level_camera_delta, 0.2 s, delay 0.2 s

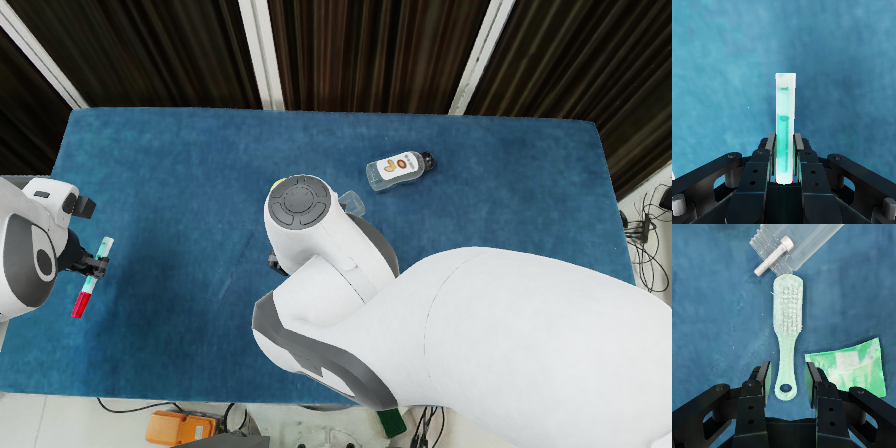R -36 783 205, 0 100 1, 99 0 -15, 30. L -417 780 215, 1 100 0, 98 -1 -21, 14. Camera 873, 1 93 36, 100 -1 0

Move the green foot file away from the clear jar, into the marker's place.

R499537507499500500501 L500500500500500500486
